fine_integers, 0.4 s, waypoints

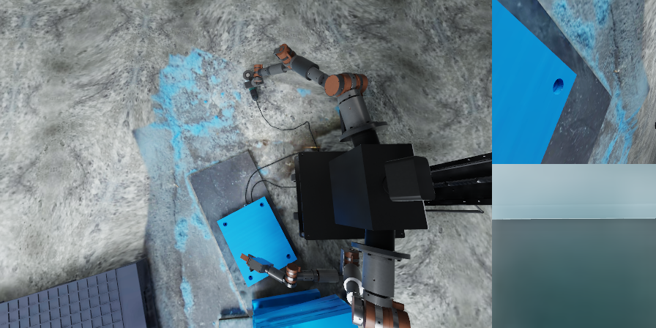R 374 -884 27, 12 -42 -90, -96 -28 0, 57. L 443 341 218, 77 -32 -56, 52 -22 83, 67. Camera 444 62 1497, -1 -21 -98, -100 3 0
37447,-88421,2653,22554,-16932,5238,5681,44344,34062,21841,18694,12447,6641,6726

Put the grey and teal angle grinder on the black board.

37500,-88089,6225,22663,-16782,5223,1610,44348,34078,21844,18715,12462,6625,6560
